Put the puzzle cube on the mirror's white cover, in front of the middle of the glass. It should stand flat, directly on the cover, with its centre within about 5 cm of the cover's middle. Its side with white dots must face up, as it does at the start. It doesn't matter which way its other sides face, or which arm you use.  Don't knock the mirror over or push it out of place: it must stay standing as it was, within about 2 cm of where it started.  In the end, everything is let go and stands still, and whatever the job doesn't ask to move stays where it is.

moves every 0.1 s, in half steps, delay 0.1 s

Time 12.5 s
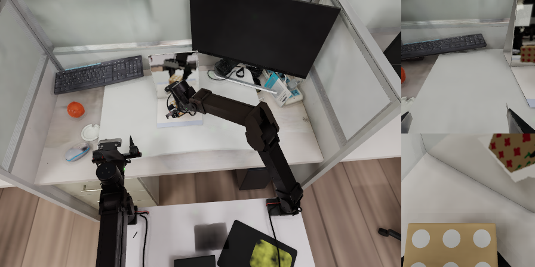C560 R474715406460577550579501562056 L421696356485510598599501515088

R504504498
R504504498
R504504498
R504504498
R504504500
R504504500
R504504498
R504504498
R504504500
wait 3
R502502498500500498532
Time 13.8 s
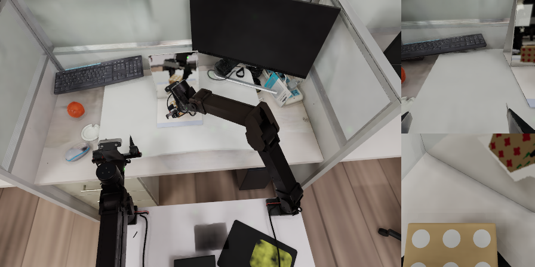C560 R474715406460577550579501562056 L421696356485510598599501515088

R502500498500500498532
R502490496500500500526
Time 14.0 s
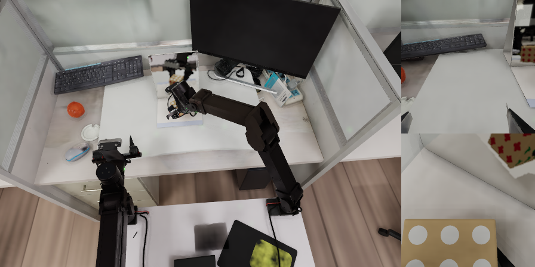C560 R477718405465581547579499561080 L421696356485510598599501515088

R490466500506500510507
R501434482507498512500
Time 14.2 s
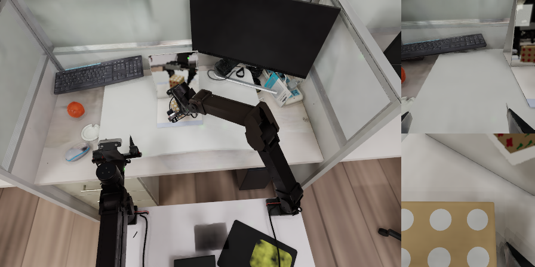C560 R478719404466582546579498561087 L421696356485510598599501515088

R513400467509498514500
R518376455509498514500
